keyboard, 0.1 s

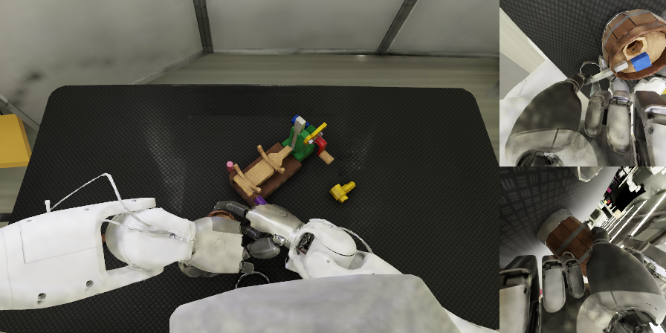R -53 729 177, -84 50 -19, 22 0 -97, 82, tips -53 -51 202, -51 -148 201, -18 -77 99, 1 -78 93, 19 -85 82. L -42 673 103, 2 100 2, 96 -2 27, 7, tips -41 90 191, -41 104 192, -21 74 101, -1 77 95, 18 83 84. Camera 786, 0 91 42, 100 0 0

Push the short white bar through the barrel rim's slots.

R> x43 L> w1 x7
